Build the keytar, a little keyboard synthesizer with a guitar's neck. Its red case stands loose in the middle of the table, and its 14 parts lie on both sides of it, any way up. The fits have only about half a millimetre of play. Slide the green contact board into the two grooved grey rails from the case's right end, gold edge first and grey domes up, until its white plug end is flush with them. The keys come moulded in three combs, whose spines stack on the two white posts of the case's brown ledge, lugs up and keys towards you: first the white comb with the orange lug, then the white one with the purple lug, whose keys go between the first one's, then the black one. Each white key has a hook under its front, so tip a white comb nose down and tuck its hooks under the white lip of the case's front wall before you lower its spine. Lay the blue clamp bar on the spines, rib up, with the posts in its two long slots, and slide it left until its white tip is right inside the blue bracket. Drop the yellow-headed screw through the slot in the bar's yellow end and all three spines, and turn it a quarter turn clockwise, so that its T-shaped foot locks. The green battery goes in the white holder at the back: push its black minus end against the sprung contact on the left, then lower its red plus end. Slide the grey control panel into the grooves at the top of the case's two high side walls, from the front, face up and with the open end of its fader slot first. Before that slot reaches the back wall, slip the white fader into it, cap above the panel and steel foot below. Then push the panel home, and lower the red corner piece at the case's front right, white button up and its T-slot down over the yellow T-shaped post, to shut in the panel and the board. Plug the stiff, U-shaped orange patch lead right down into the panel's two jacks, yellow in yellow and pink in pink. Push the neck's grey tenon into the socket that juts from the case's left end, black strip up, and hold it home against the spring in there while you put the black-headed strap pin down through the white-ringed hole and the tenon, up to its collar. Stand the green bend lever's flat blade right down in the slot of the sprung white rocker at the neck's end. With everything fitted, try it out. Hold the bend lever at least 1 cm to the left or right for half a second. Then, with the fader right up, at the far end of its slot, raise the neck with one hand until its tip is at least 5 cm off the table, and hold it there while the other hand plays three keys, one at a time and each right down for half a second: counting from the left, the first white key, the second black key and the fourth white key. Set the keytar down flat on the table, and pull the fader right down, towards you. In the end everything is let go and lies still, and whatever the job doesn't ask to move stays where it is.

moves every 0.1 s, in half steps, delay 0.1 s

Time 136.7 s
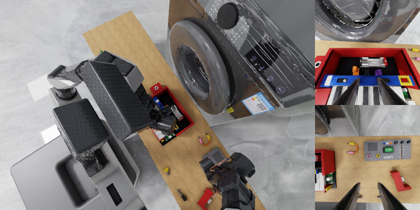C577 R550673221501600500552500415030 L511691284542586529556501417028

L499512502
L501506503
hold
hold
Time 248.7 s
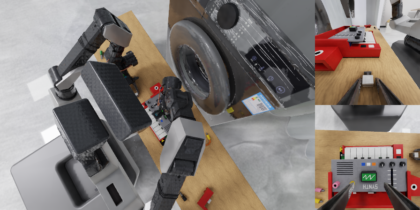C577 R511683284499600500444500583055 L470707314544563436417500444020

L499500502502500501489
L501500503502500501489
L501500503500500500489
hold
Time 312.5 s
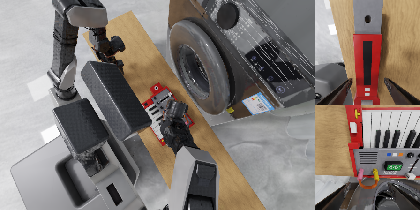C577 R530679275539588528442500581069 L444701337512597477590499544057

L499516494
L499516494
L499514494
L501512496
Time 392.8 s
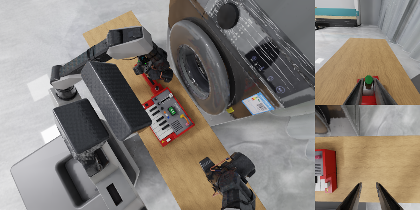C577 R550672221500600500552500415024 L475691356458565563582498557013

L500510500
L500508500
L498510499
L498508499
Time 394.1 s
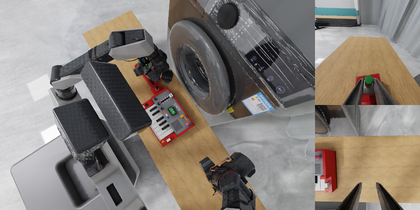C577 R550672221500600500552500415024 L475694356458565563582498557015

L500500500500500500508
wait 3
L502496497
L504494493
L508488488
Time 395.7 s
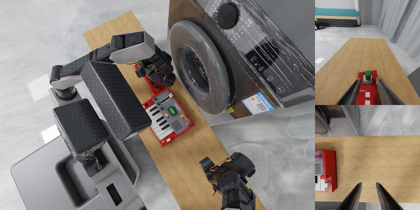C577 R550672221500600500552500415024 L478690352458565563582498557025

L505506489500500500475
L508512488500502500487
L508516491
L501518503
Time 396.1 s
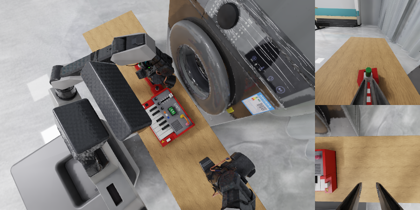C577 R550672221500600500552500415024 L478691350458565563582498557000

L492516512
L489510517
L488504518
L492498516
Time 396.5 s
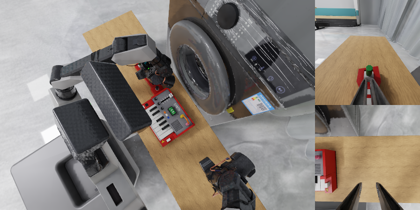C577 R550672221500600500552500415024 L477694351458565563583499556000

L492496516
L492496516
L492498516
L493498514
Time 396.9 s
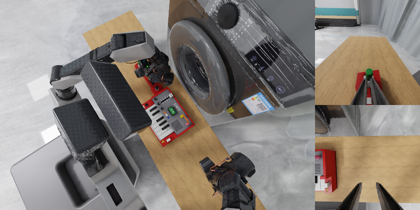C577 R550672221500600500552500415024 L476694354458565563583499556000

L492498516
L492496512
L495496508
L498496506
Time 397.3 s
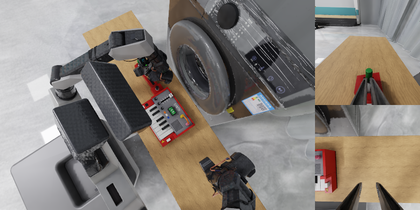C577 R550672221500600500552500415024 L475694355458566563583498556000

L498498506
L498498506
L498498506
L498498503
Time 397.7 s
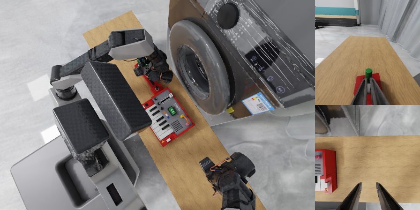C577 R550672221500600500552500415024 L475694356458565563583498556000

hold
hold
hold
L503500495
L508500488
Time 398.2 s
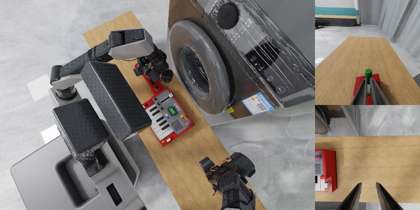C577 R550672221500600500552500415024 L475694356458565563582498557000

L511500483
L513502480
L513504480
L513504477
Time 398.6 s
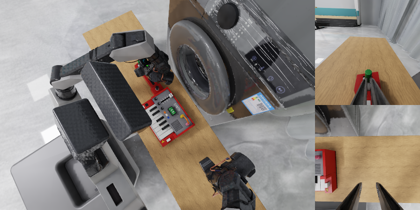C577 R550672221500600500552500415024 L476694354458565564582498557000

L514480475
L516454472
L516464479
L512486486
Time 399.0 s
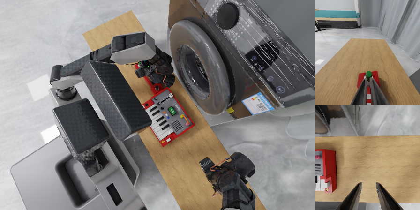C577 R550672221500600500552500415024 L478689352457564564582498557000

L504500491
L501502491
L503502492
L503502492
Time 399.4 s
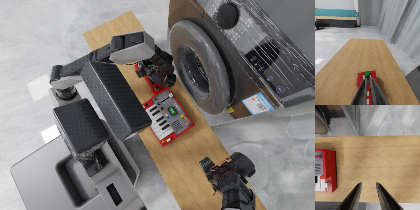C577 R550672221500600500552500415024 L478688351458564564582497556000

L502502494
L501502496
hold
hold
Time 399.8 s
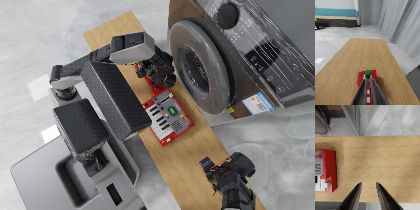C577 R550672221500600500552500415023 L479688350458565564582498557000

hold
R481504521503488499500 L504506493490500493514
R460510543503476499500 L508512488482500488506
R451510549504472501500 L508506491483498486500
R450510551503472502500 L509504494483498486540
R449512553502470501500 L509508494481498485540
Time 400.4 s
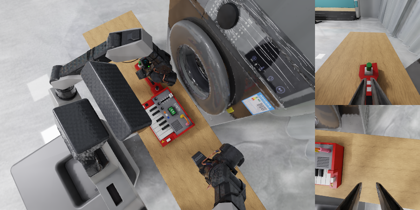C577 R542674229500600502565501424023 L480691347463576554583500556016

R450512551504472501500 L508506495484498485533
R450512551504472501487 L508506495484500485523
R447512552502470501487 L507508493481500485514
R450512551502472501492 L505506496483498486506
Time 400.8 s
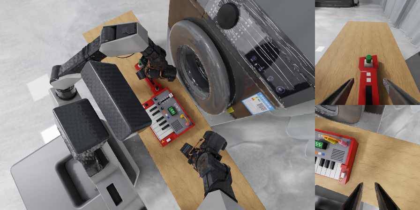C577 R534676237500600504577502436015 L482693345470585544583500556054

R449512553504472501489 L507506497483498486500
R448512554504470501490 L509508494483498486500
R451512549504472501500 L508508495484498487500
R452512552504472501500 L508508495483500486500
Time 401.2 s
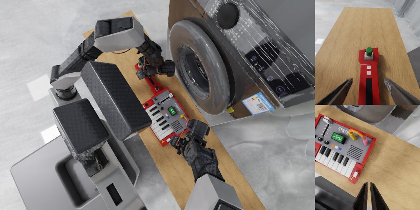C577 R524678247499600506588504452000 L483695342478592532583500556057

R448512554503470499500 L508508495481500485500
R450512551503472499500 L507506497483498486500
R448514550502472501500 L503502502493498493500
R448514554502472501500 L501500506
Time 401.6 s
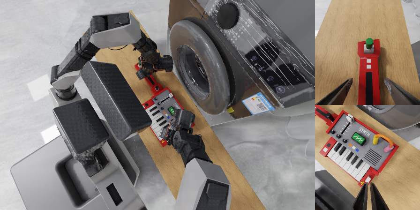C577 R514680258498600508596505471000 L485697340486597520583500556057

R450514551502474501500 L499498504
R449514548502472501500 L499498504
R447514549503470499500 L501498506
R449512548503472499500 L502498504
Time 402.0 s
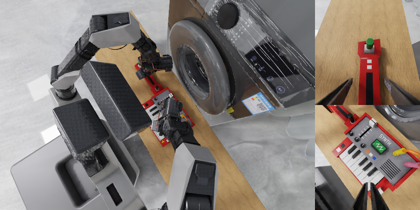C577 R506682267496599509599505487000 L485697340486597520583500556057

R448514547502472501500 L502498504
R449514548502472501500
R452514545503474499500
R468510527500484500500
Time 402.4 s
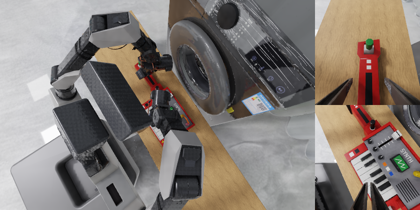C577 R496684277494599511599505509000 L485697340486597520583500556057

R474508521500488500500
R476506522500488500500
R475504524503488499500
R477506516500488500500
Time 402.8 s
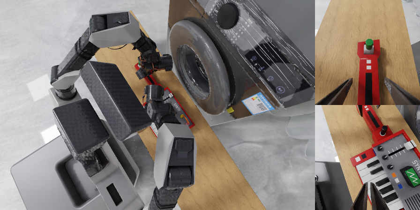C577 R492685282493599511599505516000 L485697340486597520583500556057

R481506514500490500500
R484504513500492500500
R486504510500492500500
R486502510500494500500
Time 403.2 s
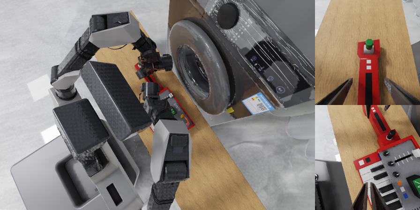C577 R489686284493599511598505521000 L485697340486597520583500556057

R486502510500494500500
R489502510500494500500
R492502505
R497502501
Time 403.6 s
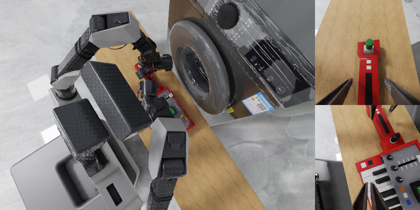C577 R488686286492599511597505525000 L485697340486597520583500556057

R497500501
hold
hold
hold
